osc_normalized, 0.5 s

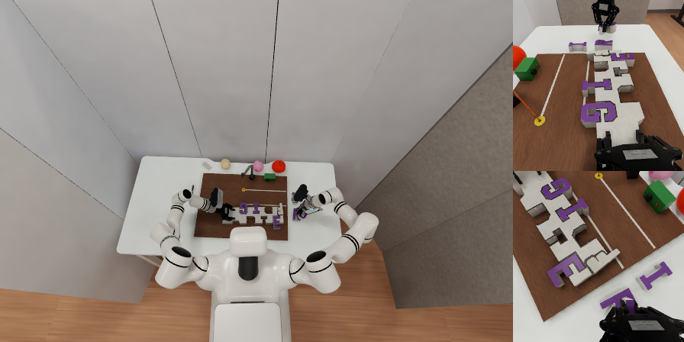R 372 -246 79, 15 23 -96, 84 -54 0, 12. L 346 108 57, 3 -65 -75, -100 -4 -1, 44. Camera -140 -18 1452, 48 0 -88, 3 -100 1

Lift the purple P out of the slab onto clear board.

[-0.093, -0.309, -0.066, -0.001, -0.007, 0.576, 0.99, 0.000, 0.000, 0.000, 0.000, 0.000, 0.000, -0.42]
